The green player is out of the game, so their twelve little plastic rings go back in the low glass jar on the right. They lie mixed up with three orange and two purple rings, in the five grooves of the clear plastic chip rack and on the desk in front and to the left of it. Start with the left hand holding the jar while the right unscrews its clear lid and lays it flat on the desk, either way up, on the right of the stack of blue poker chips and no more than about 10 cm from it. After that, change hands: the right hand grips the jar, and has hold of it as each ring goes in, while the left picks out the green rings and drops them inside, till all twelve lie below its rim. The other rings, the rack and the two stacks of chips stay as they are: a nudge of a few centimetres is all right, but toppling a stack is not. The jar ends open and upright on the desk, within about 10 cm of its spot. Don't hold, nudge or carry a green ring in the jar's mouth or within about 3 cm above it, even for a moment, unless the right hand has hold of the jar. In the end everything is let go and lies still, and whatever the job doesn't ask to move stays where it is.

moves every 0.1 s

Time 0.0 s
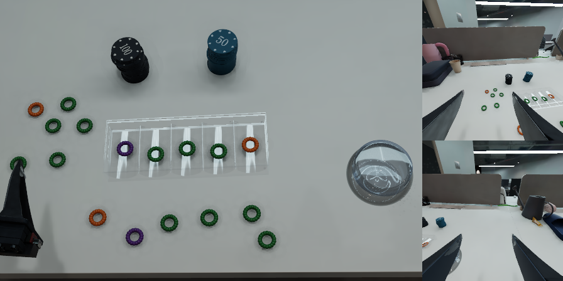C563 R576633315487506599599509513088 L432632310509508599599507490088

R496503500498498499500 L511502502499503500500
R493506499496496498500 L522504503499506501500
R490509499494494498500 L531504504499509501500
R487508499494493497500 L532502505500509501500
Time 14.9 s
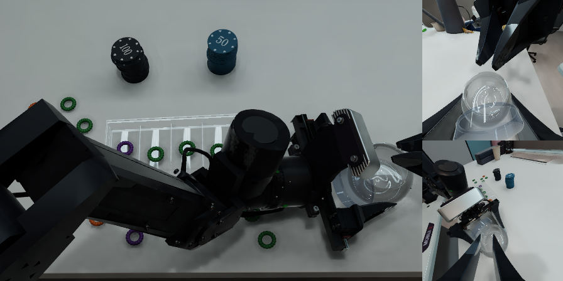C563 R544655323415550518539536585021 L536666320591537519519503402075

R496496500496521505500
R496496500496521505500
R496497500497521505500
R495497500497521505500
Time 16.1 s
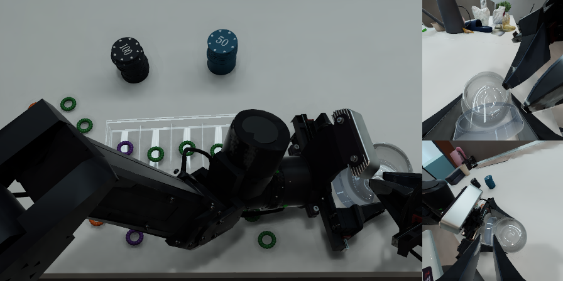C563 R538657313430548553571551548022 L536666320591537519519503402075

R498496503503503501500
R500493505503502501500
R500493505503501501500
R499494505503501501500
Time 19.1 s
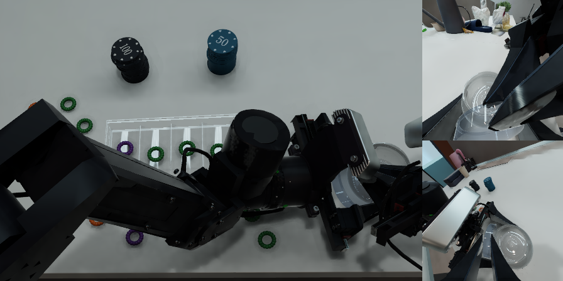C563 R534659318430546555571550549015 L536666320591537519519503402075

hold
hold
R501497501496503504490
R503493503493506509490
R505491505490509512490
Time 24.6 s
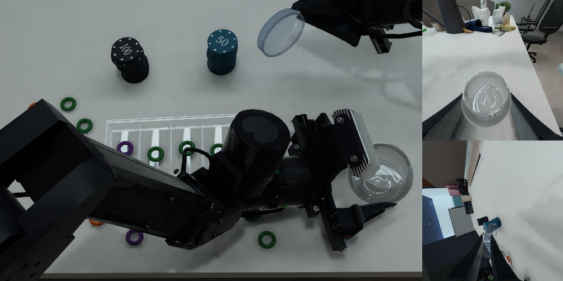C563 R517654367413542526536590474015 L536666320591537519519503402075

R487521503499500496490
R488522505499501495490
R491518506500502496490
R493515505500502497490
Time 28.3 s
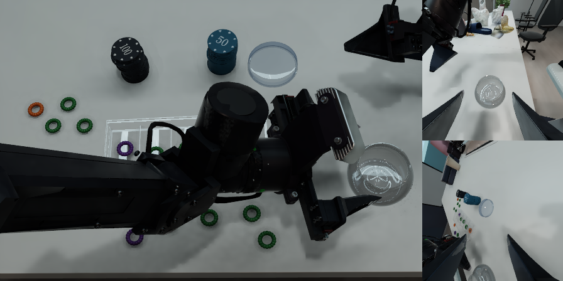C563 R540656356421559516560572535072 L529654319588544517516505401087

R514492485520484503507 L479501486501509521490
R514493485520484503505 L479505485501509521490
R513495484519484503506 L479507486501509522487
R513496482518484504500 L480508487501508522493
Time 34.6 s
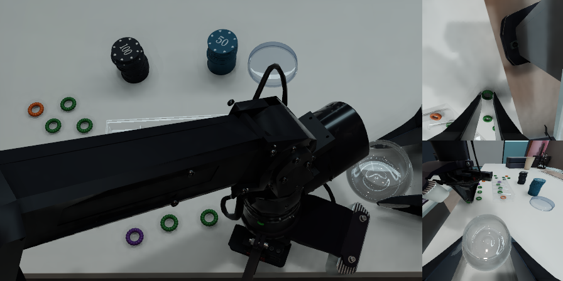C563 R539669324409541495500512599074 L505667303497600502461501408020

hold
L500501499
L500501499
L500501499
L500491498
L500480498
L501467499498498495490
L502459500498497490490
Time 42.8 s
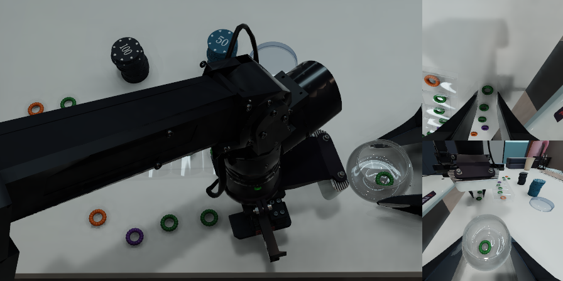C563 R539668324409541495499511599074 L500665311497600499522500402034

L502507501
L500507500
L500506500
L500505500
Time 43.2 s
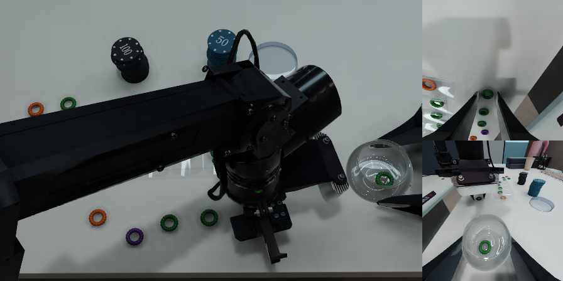C563 R539668324409541495499511599074 L501667311497600499522500402034

L500503501
L500502500
L500502500500501500467
L500502500500501500467
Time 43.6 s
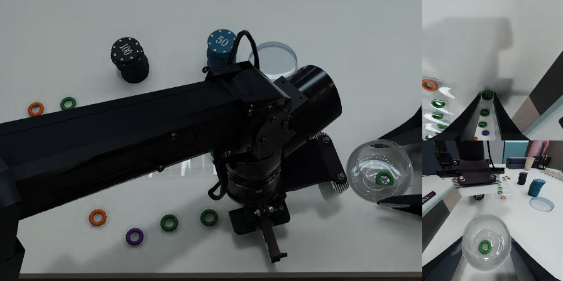C563 R539668324409541495499511599074 L501667312497600500522501402021

L500502498499501500480
L500502499499500500481
L500502499499500500481
L500501499
L500501499
L500501499
hold
L500501499
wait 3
L500490499
L500480499
L501467499501501496490
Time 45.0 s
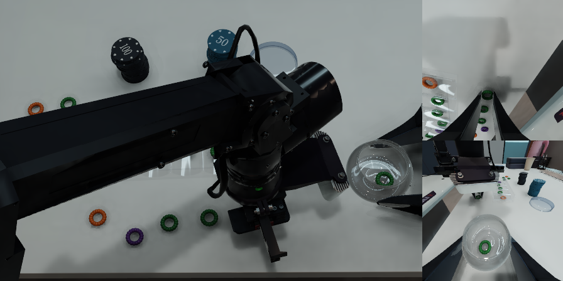C563 R539668324409541495499511599074 L500665311496600498522499402020

L502459501504501491490
L508457504505501484490
L512460506506501481490
L522473508506501479490
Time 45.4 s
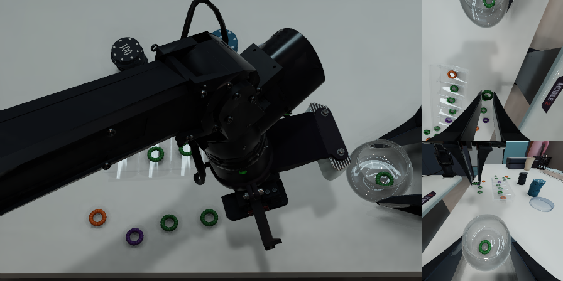C563 R539668324409541495499511599074 L502653311511599501521499402020

L530481509506502478490
L535489511506502477490
L536490512507501477490
L539488513508501476490
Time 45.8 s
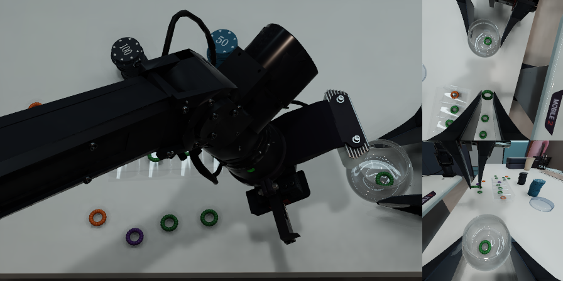C563 R539668324409541495499511599074 L512652313539592506518499402020

L540487513508501476490
L542486513507501477490
L543486513507500478490
L540491512505500485490
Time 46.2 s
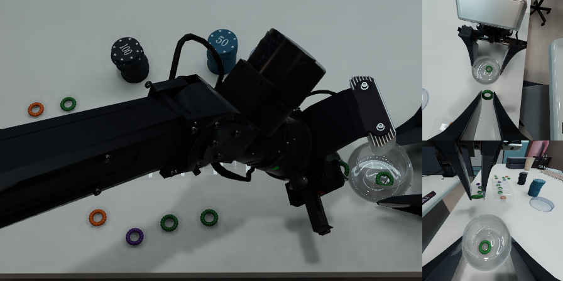C563 R539668324409541495499511599074 L525651317559580511517501401020

L534495510503500491490
L527494509502499495490
L520495507502499496490
L515497507502499497490
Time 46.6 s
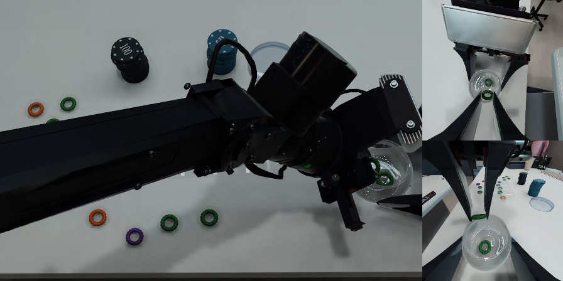C563 R539668324409541495499511599074 L533654318562578510516500401020

L512499506502499497490
L510497506503499497490
L510496506503499497490
L510496506503499497490
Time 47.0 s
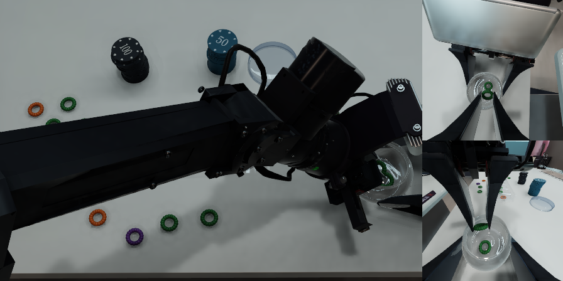C563 R539669324409541495499511599074 L535657319563577510516500401020

L509497506502498498490
L507497505502498498514
L504497504502499498507
L503496503502499499505
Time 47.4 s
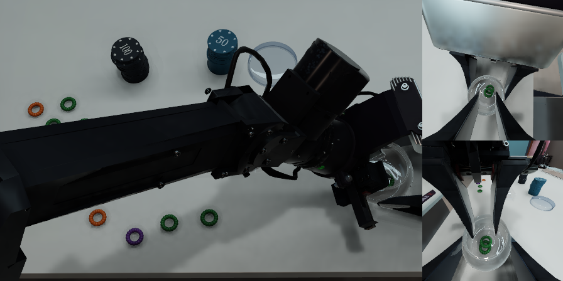C563 R539669324409542495499511599074 L536657320564576512517501401028

L502496501
L502496501
L502496501
L502496501
L502496501
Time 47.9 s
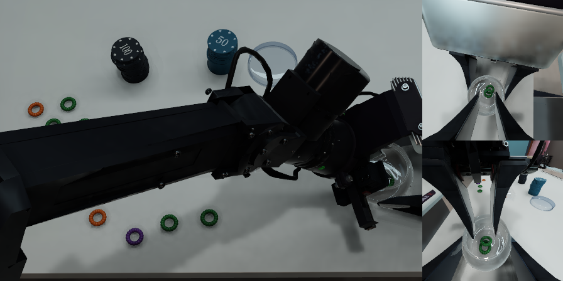C563 R539669324409542495499511599074 L537657320564576512517501401027

L501496501
L501497501
L501497501
L500497501
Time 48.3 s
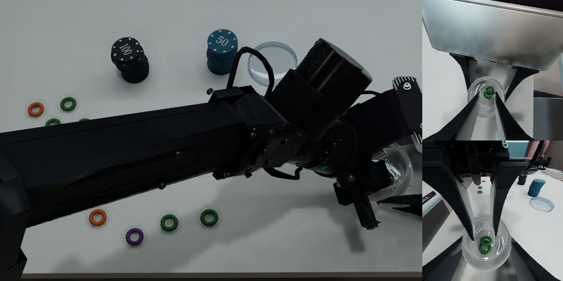C563 R539668324409541495499511599074 L537657320564576512517502401027

hold
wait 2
L491491503
L482482505
L472483508500501503500
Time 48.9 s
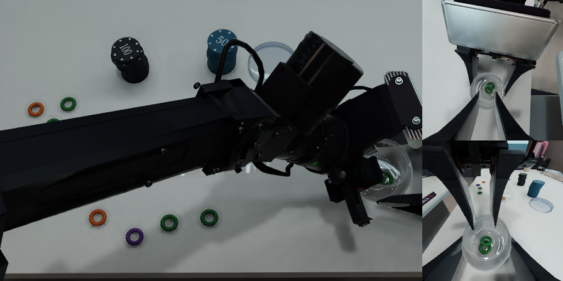C563 R539668324408540495499511599074 L533653320562577512518502402027

R500502499 L467488509500503507500
R500502499 L463499509499504513500
R501502499 L463502509498505517500
R501502499 L464503508499506519500
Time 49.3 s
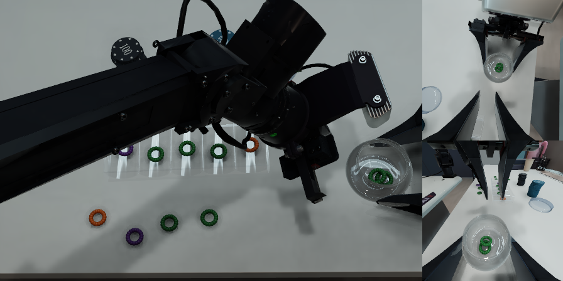C563 R539668324408540495500511599074 L520651325550586509514502401027

R501502499 L463507508499506521500
R500502499 L462511507498506523504
R500502499 L462509507497506523500
L461508508497506522500
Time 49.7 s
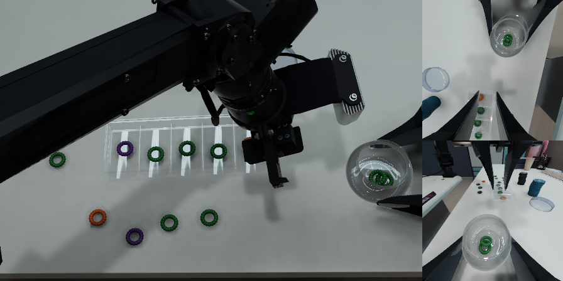C563 R539668324409540495500511599074 L508652328525597504507503400030

L460508508497506522500
L474506504498504515500
L477507503499504512500
L478506504499504510500
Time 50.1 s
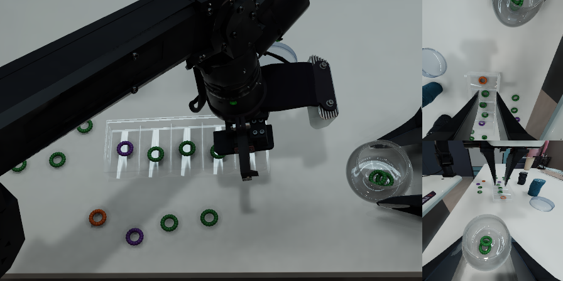C563 R539669324409541495500511599074 L499654330507600501501501400030

L476507506499503511500
L483505504499502508500
L488508504499501504500
L493510502
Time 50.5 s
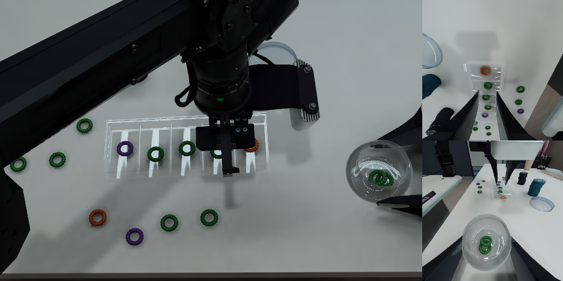C563 R539669324409541495500511599074 L494655331499600501500501400030

L493512502500501501500
L494510502
L495508503500501501500
L495506504
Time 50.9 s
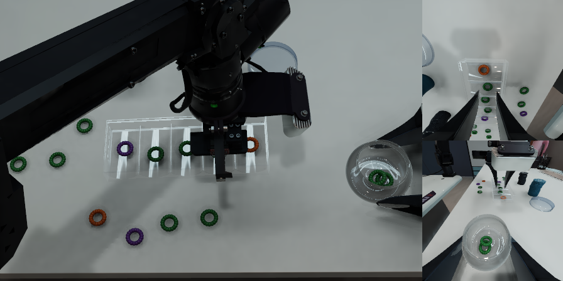C563 R539669324409541495499511599074 L492659332498600500499500400030

L495507503
L496508502
L497505502
L498502502
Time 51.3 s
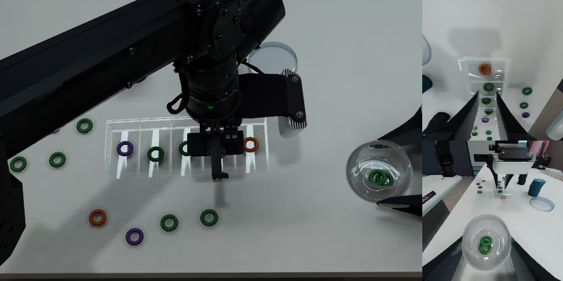C563 R539669324409541495499511599074 L491661332498600500499500400030

L498502501
L499502501
L499502501
hold
hold
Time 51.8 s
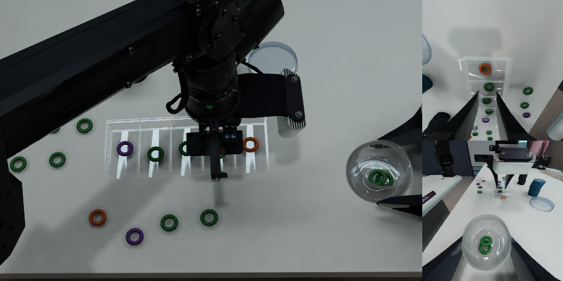C563 R539669324409541495499511599074 L491661332498600500499500400030

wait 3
L499505500
L499508500500500501500
L499509500
L500508500
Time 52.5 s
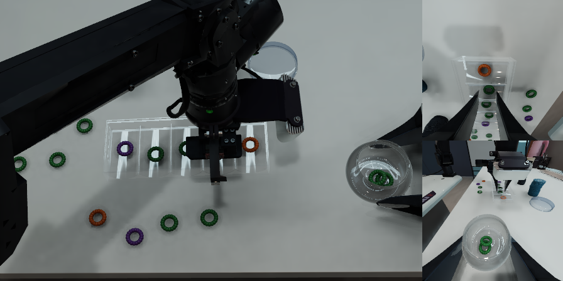C563 R539669324409541495499511599074 L491664332497600500499500400030

L501508500
L501508500
L500506500
L500504500
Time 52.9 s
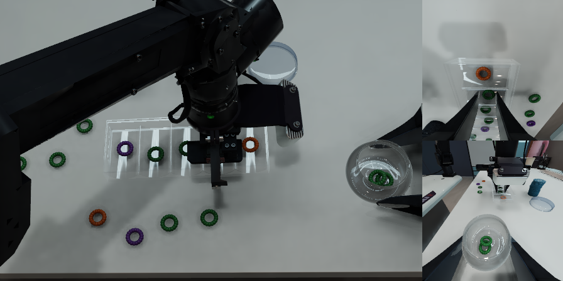C563 R539669324409541495499511599074 L491666333497600500499500400030

L501503500
L500502499
L499502499500500501470
L499502499500500501470
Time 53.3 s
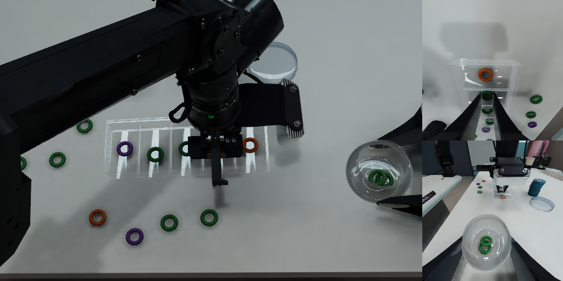C563 R539669324409541495499511599074 L491666333497600501499501400020

L499502498499500501481
L499502498499500500481
L499502498499500500481
L500501498
L500501498
L499501498
L499501498
L500501498
L500501498
L500501498
L499501498
L500490498
L500479498
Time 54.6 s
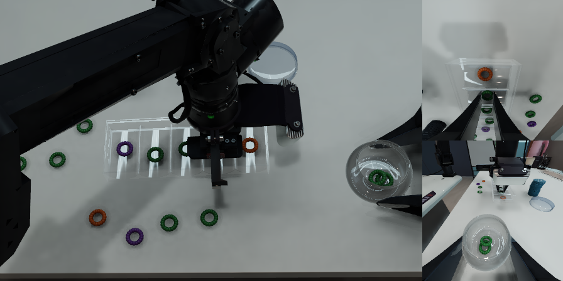C563 R539669324409541495499511599074 L490665332496600500499500400020

L506468497499500496490
L514462498501500490490
L527468494501500484490
L536477492501500480490
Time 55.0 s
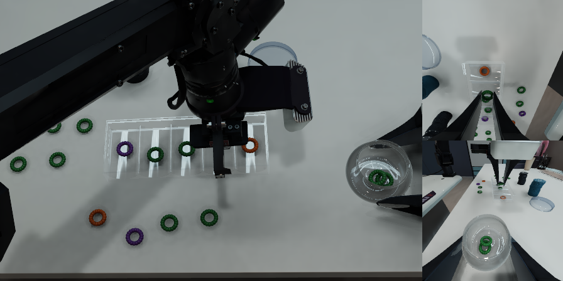C563 R539669324409541495499511599074 L495656331507600499498500400020

L542485491501500477490
L542487492501499475490
L542486495502499474490
L543485495502499474490
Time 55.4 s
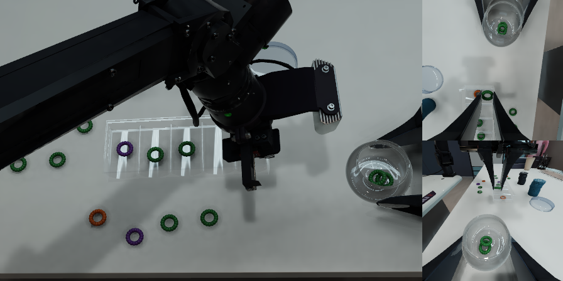C563 R539669324409541495499511599074 L507655327533594499499500400020

L544484495502500474490
L545483494502500474490
L546482494502500476490
L546481494502500477490
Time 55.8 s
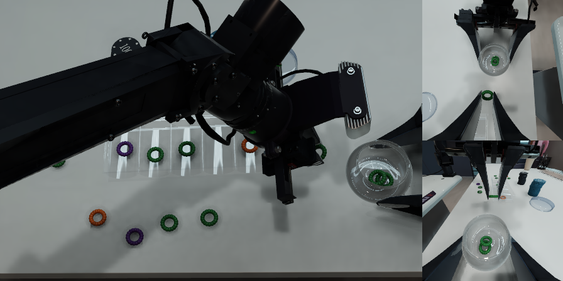C563 R539669324409541495499511599074 L518654324554584500499500400020

L543483494501500484490
L536486496501499490490
L530490497501499494490
L518492500501499496490
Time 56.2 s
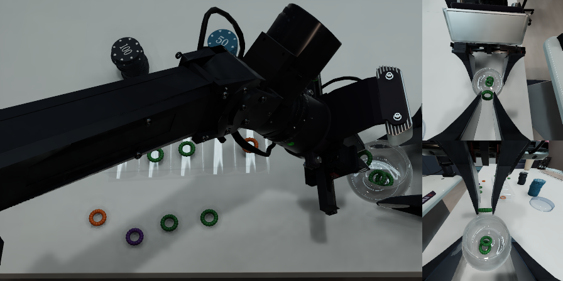C563 R539669324409541495499511599074 L531653320563577500499500400020

L513496503502499497490
L512499504502499498490
L513501502502500498490
L512499502502500497490
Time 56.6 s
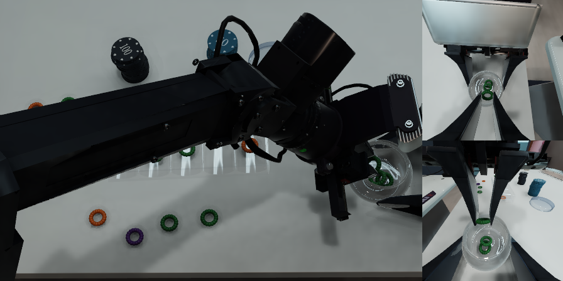C563 R539669324409541495499511599074 L533656320563578499499500400020

L511497503502499497490
L510497504502499497490
L510498503502500497490
L509496503502500497490
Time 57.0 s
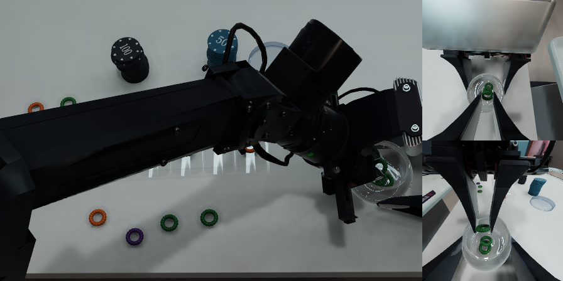C563 R539669324409541495499511599074 L535657320564577500500501400020

L506496503501500497514
L505496502501499498507
L504496502501499498505
R500498501 L504496502
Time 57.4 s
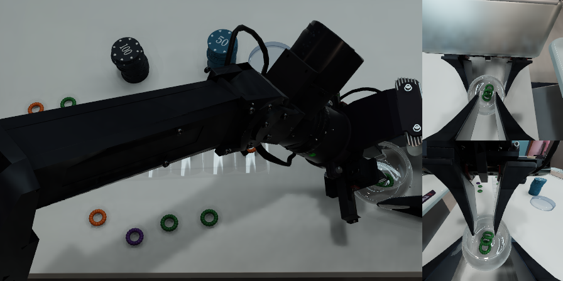C563 R539669324409542495499511599074 L536658320564577501500501400027

R500498501 L504496502
L503496502
L503496501
L503496501
